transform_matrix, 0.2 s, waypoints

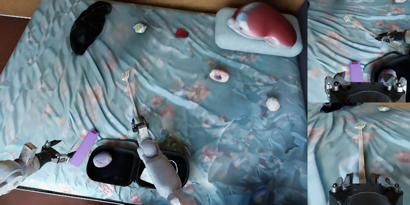R 675 94 9, 76 35 -54, 42 -91 0, 45. L 399 343 227, 61 -28 -74, -42 -91 0, 87. Camera 141 -80 1251, 46 7 -89, 15 -99 0
right matrix: 0.494 0.417 0.763 0.675 0.228 -0.909 0.349 0.094 0.839 0.002 -0.544 0.009; gripper: 0.045
left matrix: 0.673 -0.422 0.608 0.399 -0.316 -0.907 -0.279 0.343 0.669 -0.005 -0.743 0.227; gripper: 0.087

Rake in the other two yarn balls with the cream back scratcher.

right matrix: 0.502 0.420 0.756 0.672 0.235 -0.908 0.348 0.093 0.833 0.003 -0.554 0.003; gripper: 0.044
left matrix: 0.672 -0.424 0.608 0.399 -0.318 -0.906 -0.280 0.342 0.669 -0.005 -0.743 0.227
